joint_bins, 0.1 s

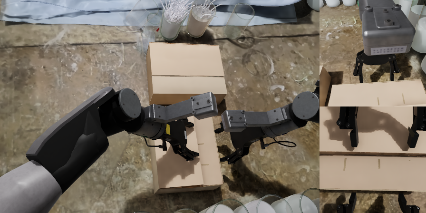R joints 70 56 -97 -91 33 20 47, 401 -151 60, 2 47 -88, 100 -5 -1, 70. L joints -53 32 75 -84 -30 21 -47, 410 -58 99, -3 -73 -68, -100 5 -1, 70. Camera 163 192 859, 40 -21 -89, -14 -97 17

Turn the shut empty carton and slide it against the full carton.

128 128 128 128 128 128 128 255 131 127 125 129 132 128 127 252
